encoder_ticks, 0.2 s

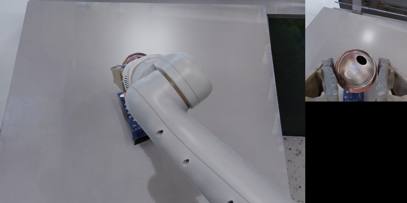R joints 23 13 18 73 -21 52 24, 714 61 131, 67 25 -70, 35 -93 0, 79. Camera 153 -10 926, 52 4 -85, 7 -100 0
2306,2196,2249,2881,1811,2639,2324,79

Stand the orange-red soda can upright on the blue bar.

2299,2174,2263,2914,1801,2626,2340,72
